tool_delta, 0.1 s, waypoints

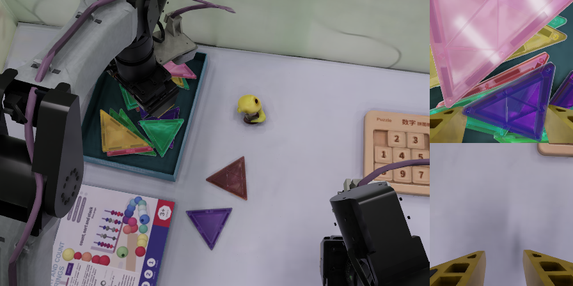R 172 690 109, 1 94 34, 100 0 -2, 30. L -116 791 389, -1 100 -2, 69 -1 -72, 61. Camera 817, 0 94 35, 100 0 0

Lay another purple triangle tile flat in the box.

R499500500500500500501 L505498501500501500493
